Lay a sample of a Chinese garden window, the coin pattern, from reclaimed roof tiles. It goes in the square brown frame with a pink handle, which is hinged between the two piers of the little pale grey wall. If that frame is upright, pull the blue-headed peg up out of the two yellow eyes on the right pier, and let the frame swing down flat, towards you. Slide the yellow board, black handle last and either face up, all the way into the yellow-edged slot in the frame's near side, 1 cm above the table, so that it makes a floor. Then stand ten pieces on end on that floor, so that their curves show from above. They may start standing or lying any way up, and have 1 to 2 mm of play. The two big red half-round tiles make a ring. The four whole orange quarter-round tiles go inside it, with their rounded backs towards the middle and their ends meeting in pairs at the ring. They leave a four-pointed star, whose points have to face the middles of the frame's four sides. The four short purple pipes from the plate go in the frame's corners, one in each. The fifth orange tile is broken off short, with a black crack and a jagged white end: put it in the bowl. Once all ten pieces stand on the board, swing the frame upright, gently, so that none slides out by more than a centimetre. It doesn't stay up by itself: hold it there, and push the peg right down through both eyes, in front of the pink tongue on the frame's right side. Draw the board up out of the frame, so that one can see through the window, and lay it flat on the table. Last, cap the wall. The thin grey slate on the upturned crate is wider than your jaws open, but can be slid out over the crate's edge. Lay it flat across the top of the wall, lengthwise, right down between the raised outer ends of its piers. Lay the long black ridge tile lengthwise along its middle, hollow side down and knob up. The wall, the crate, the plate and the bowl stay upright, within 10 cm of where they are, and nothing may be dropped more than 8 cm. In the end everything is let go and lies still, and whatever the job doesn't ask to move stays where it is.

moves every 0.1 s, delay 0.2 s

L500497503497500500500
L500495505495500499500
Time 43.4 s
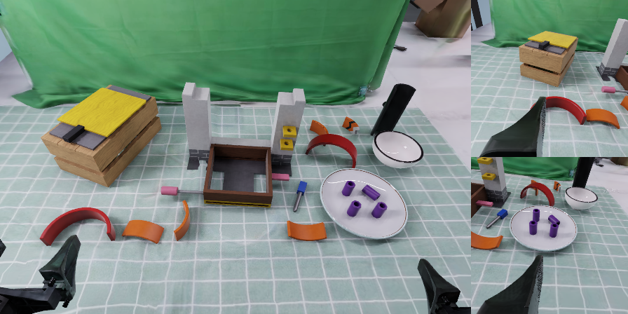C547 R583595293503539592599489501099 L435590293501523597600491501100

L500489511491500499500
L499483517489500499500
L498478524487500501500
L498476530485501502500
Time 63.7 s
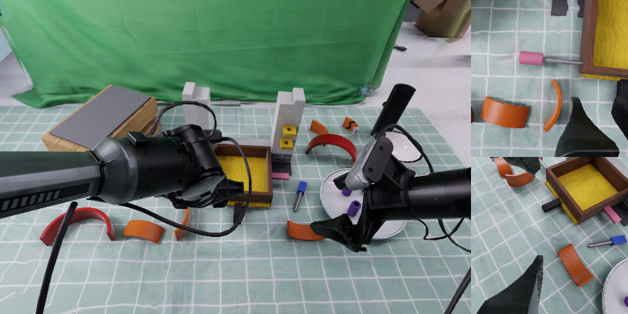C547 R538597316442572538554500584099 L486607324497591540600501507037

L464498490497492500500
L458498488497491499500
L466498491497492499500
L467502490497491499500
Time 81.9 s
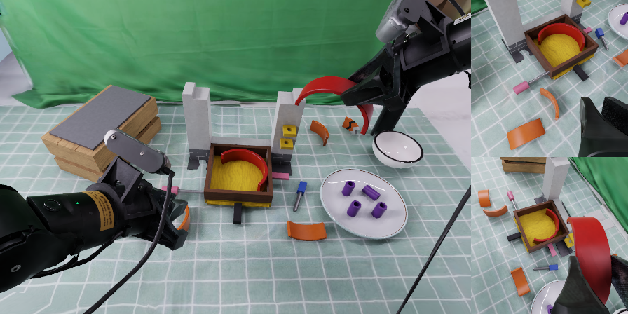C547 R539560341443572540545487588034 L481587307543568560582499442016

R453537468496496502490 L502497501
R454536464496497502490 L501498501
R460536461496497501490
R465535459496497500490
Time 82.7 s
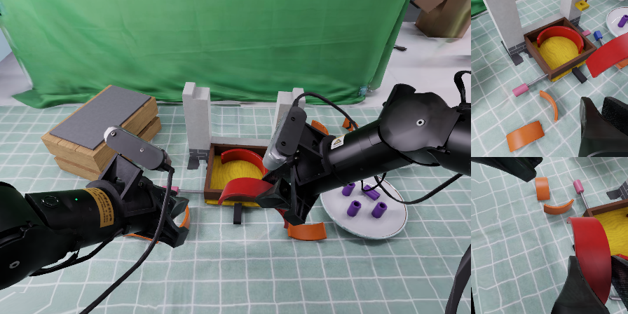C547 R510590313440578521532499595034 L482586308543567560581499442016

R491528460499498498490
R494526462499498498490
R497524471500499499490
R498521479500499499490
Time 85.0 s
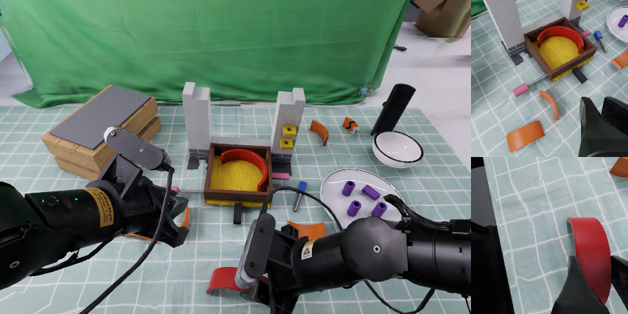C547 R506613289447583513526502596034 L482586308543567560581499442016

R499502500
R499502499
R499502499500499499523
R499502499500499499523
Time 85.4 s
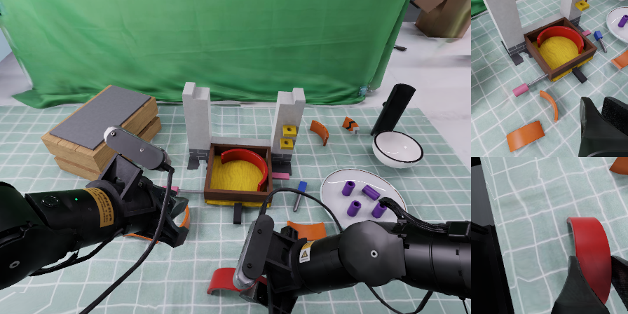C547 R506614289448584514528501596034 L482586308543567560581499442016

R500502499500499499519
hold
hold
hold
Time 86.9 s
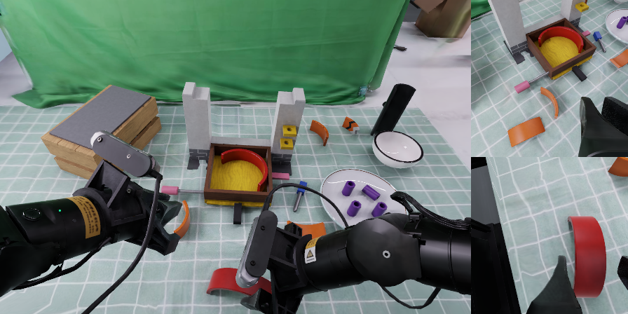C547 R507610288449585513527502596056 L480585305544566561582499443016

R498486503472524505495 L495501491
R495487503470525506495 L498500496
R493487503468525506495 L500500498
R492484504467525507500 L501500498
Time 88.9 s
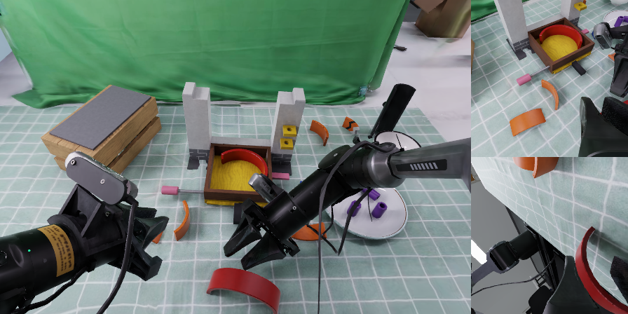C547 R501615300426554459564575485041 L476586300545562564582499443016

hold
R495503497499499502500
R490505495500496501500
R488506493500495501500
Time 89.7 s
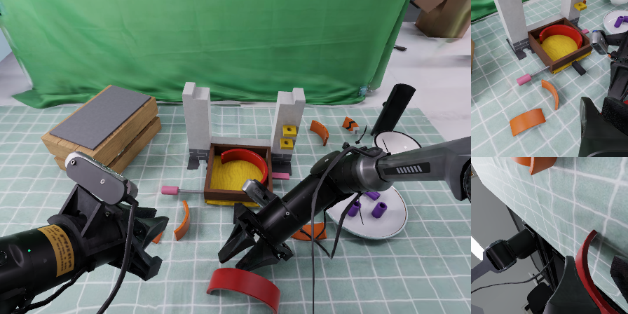C547 R498618298427553457564576487041 L476586300545562564582499443016

R492502498
R492502497
R491503496
R492501497
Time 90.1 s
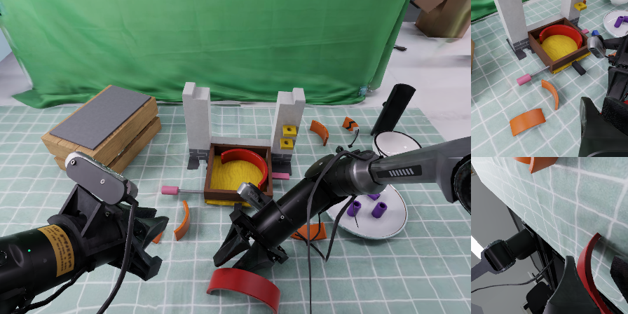C547 R496619297427553456563577487041 L476586300545562564582499443016

R495500498
R497499499
R498499499
R498499499
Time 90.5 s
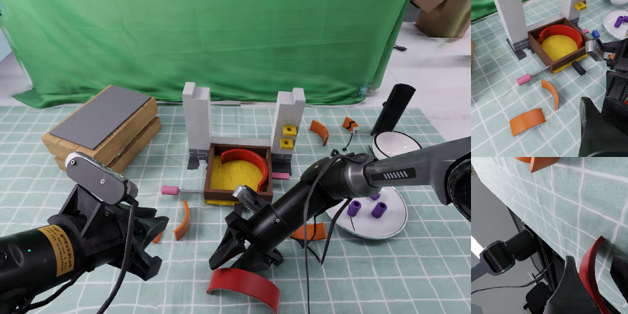C547 R495620296427553457563577488041 L476586300545562564582499443016

R498499499500499500460
R498499499500499500460
R498499499500499500475
R499500500500500500491
R500501500501499500492
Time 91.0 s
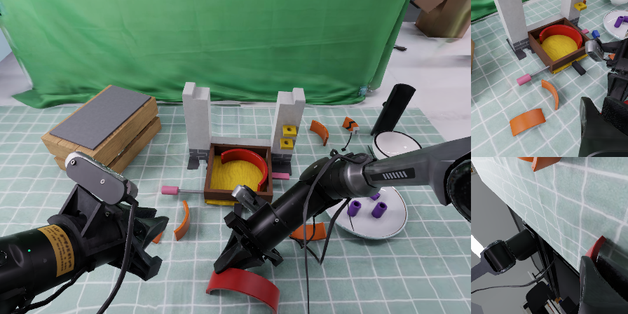C547 R494619296427552456563577488009 L476586300545562564582499443016

R500501500501499500492
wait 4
R500489500
R500477500500500500492
R505470499503496492492
R510465497506491485492
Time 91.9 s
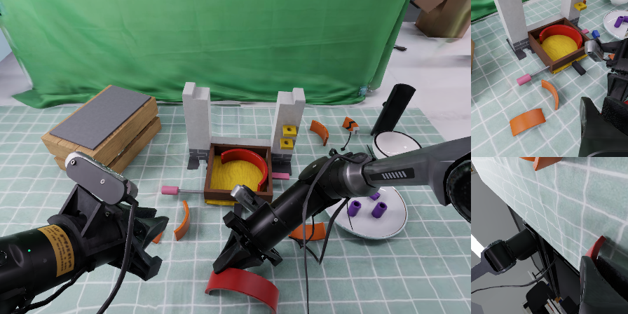C547 R494619296427553456563577488009 L476586300545562564582499443016

R517466502512491476493
R523467507515493470493
R526464519520500469493
R528461528523506469493
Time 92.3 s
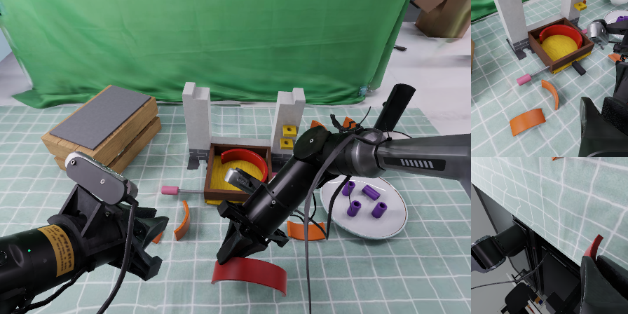C547 R497610297442569457575566504008 L476586300545562564582499443016

R527464538526513472493
R526468544527518475493
R522476551529522479493
R518482558531523481493
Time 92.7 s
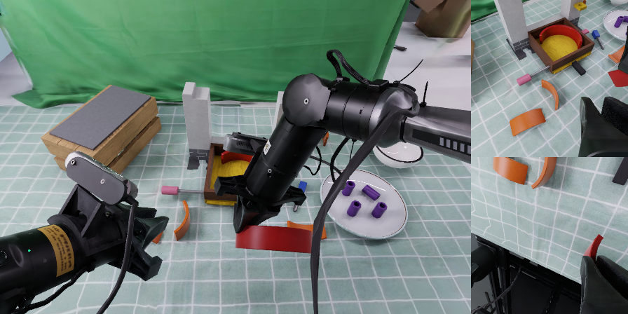C547 R504600308468593482592535517007 L476586300545562564582499443016

R509488565534523486493
R501493571536522489493
R487501573538517493493
R476505572539512496493
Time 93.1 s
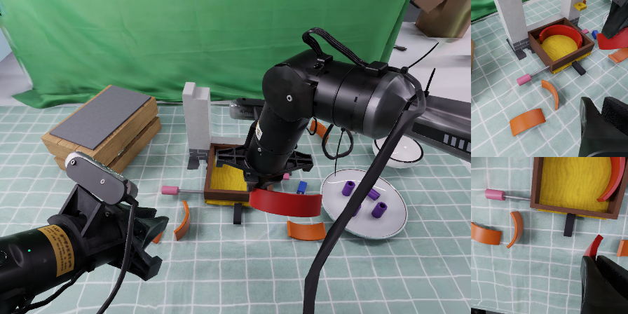C547 R509596327489597520599511506007 L476586300545562564582499443016

R466503560536505500493
R460500549532501504493
R464500534524499505493
R470501523518498506493
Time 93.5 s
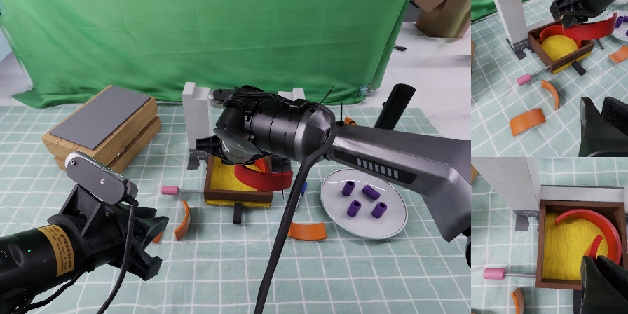C547 R501600348498582557600502500007 L476586300545562564582499443016

R483505513511499505493
R492508508506500505493
R498505504503502504493
R501501502501502503493
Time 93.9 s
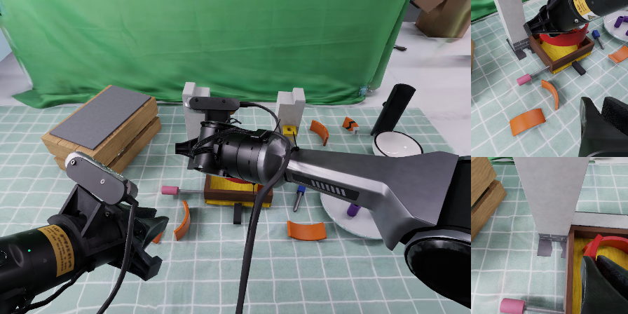C547 R491603354493571571600505505007 L476586300545562564582499443016

R502497502501502503493
R502495502501502503493
R502495502501502503493
R503495502501503502493
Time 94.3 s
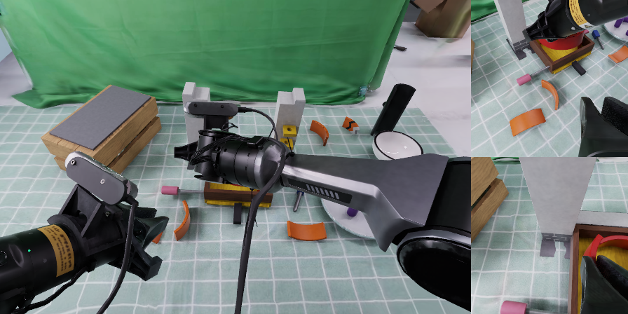C547 R490605354492570571600506506007 L476586300545562564582499443016

R503495502501502502493
R502495501
R502496501
R501496501
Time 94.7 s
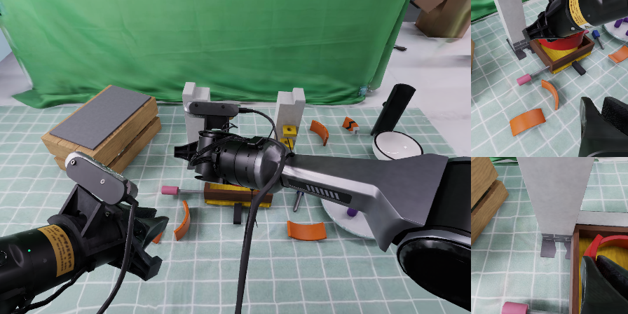C547 R490605355492570571600507505007 L476586300545562564582499443016

R501496501
R501498501
hold
hold
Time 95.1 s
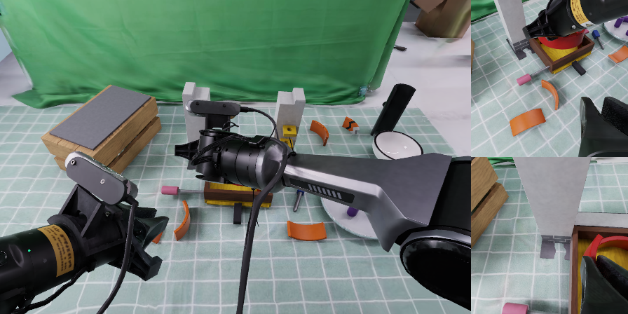C547 R490605355492569572600508504007 L476586300545562564582499443016

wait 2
R500501497498501498493
R501502494497502496493
R501503494496502496493
R501506493496502495493
R500509492496501495493
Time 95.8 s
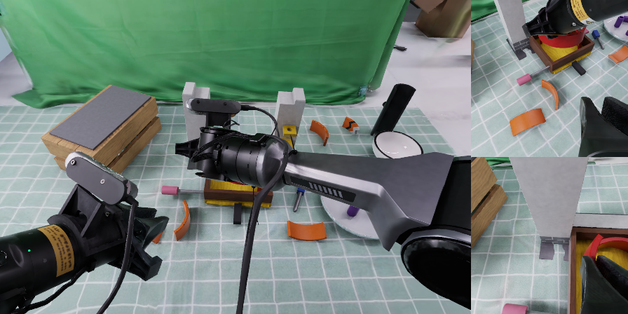C547 R491604355493570571600507503007 L476586300545562564582499443016

R498513493496501496493
R498515494497500497493
R498513495
R498513496
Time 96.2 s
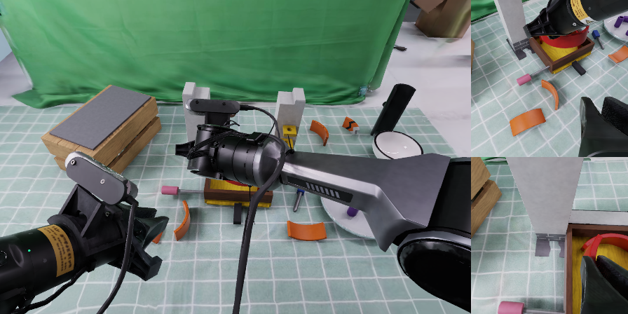C547 R492604354496571570600504501007 L476586300545562564582499443016

R498515496
R497514497
R495513498
R493510498
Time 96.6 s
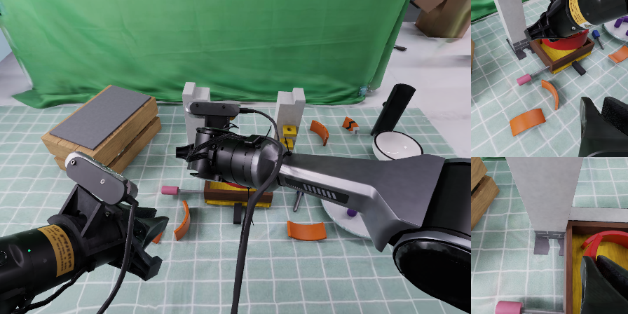C547 R492606354497572569600503501007 L476586300545562564582499443016

R492508499
R493506501
R494506502
R496506503
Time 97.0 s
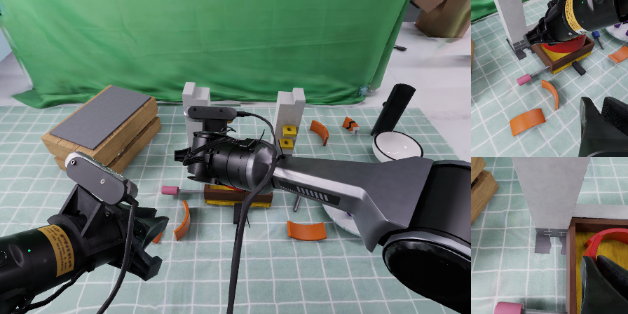C547 R491608354497572569600503501007 L476586300545562564582499443016

R497506503
R498507503
R499507504
R500508504
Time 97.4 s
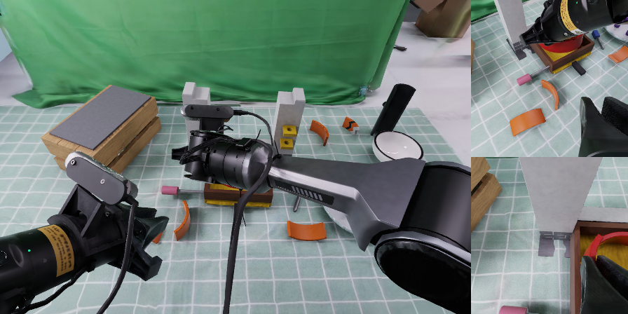C547 R490608355497572570600503502007 L476586300545562564582499443016

R500508504
R499508503
R499508503
R499509502
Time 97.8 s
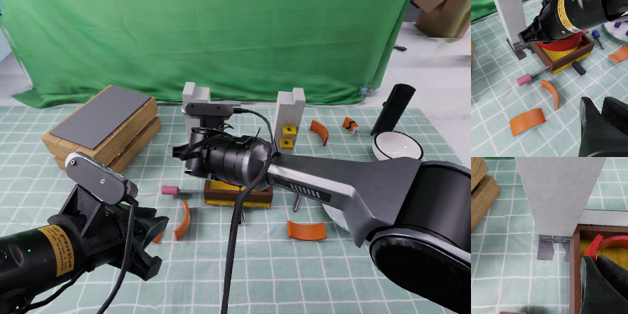C547 R490608356497572570600503502007 L476586300545562564582499443016

R499510501
R499511499
R499511499
R500512498
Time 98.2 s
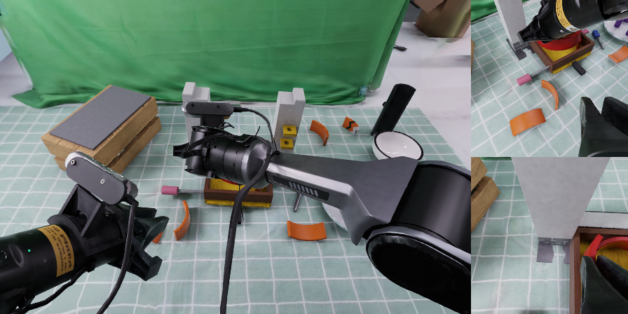C547 R490608358497572570600502502007 L476586300545562564582499443016

R500513498
R500513498499500499493
R500513498500501499493
R500513497502501499493
R500514496502501498493
R499513495503500497493
R498510495503500497493
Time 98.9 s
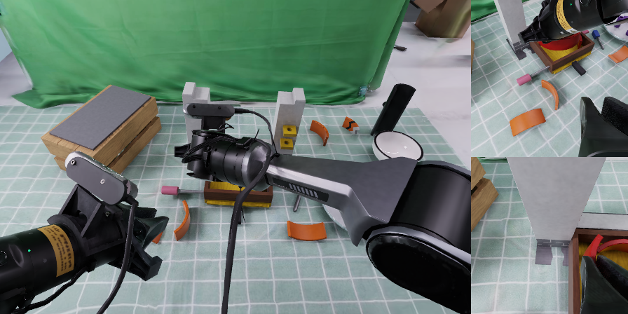C547 R491609358498570571600502501007 L476586300545562564582499443016

R498509494505500497493
R498509494506500496493
R498509494507500496493
R498509495507500496493
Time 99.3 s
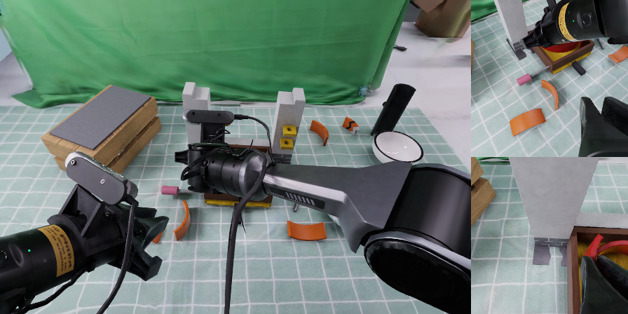C547 R491610357499566575600500500007 L476586300545562564582499443016

R499508496504500497493
R501508497502501497493
R501507498
R502507498
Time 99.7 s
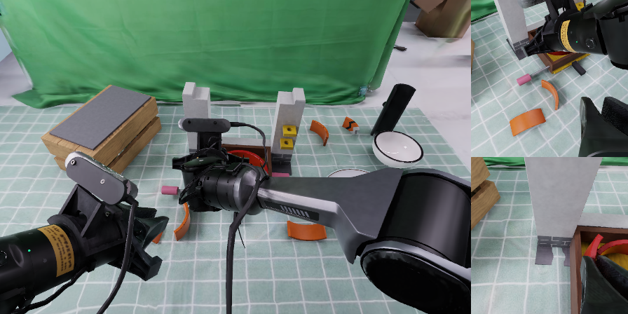C547 R490611356499561579600499502007 L476586300545562564582499443016

R502507497
R501505498
R501503499
hold
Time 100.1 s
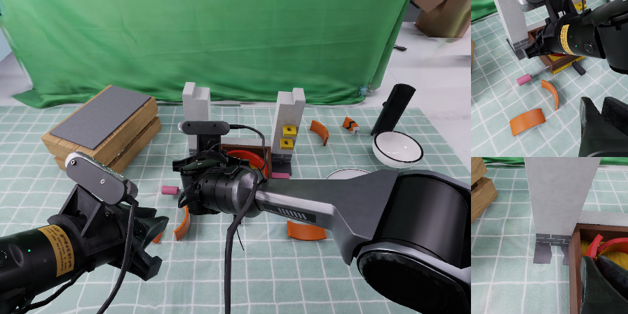C547 R490612356500560580600498501007 L476586300545562564582499443016

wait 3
R501497499498500501493
R501495498496500501493
R501493496495500502493
R501490495494500503493
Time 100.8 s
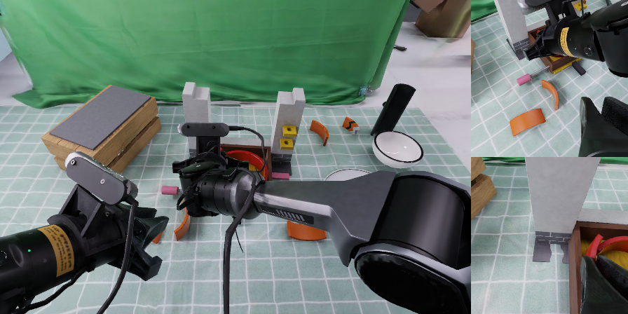C547 R490612356501561579600497501007 L476586300545562564582499443016

R502488496494500503493
R503487496494500503493
R503487495493501504493
R503487494493501504493
